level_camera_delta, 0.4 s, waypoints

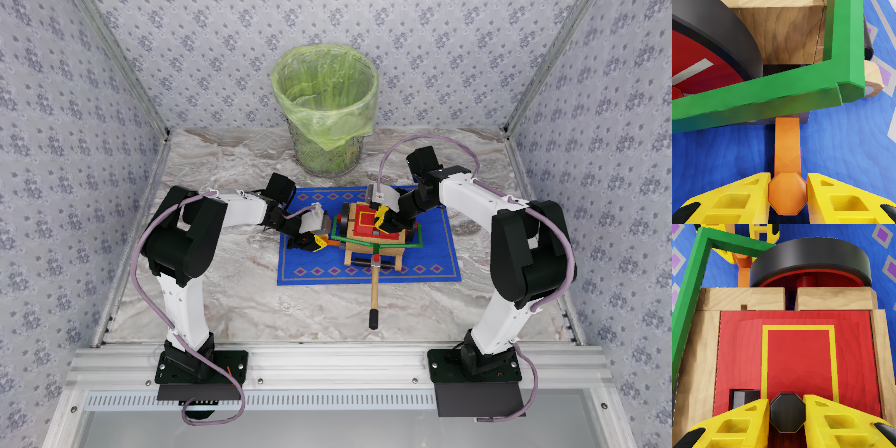R 107 758 450, -61 79 8, 12 0 99, 17. L -40 825 428, 77 63 -8, -11 0 -99, 17. Camera 853, -1 87 50, 100 1 0

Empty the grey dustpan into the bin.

R500500502500501500483 L521497499500503493483
